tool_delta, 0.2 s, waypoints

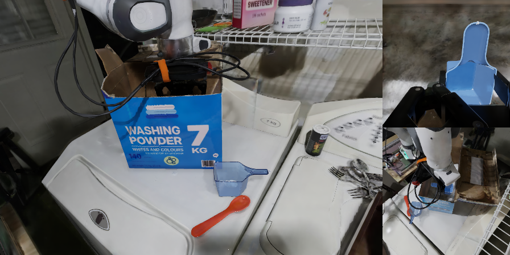R -46 302 518, 0 100 4, -100 -1 8, 57. Camera 446, -5 57 82, 100 8 0

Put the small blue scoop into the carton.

R500502513501498499515
